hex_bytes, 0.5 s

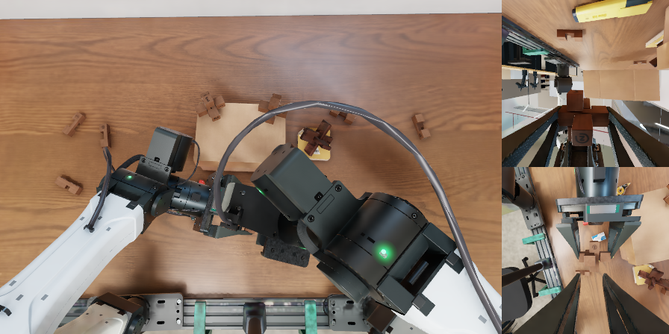R 22 477 31, -37 92 9, 25 0 97, 31. L -6 539 46, 90 37 -22, 24 0 97, 61. Camera 705, -1 97 25, 100 1 0

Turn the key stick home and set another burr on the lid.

7FD8007FE800800800ABF7FC8007FF800800800C6B
